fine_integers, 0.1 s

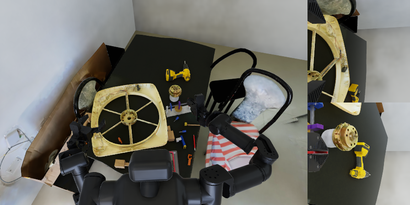R 610 -288 161, 85 17 -50, 20 -98 1, 5. L 481 329 220, 92 -28 -27, -29 -96 2, 108. Camera -105 -22 1185, 57 -1 -82, -4 -100 -2
60959,-28789,16098,-26324,-2634,-15146,475,48112,32878,21994,23388,-3273,17642,10780

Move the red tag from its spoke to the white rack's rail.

60876,-28803,15413,-26334,-2644,-15116,0,48112,32878,21993,23388,-3273,17642,10780
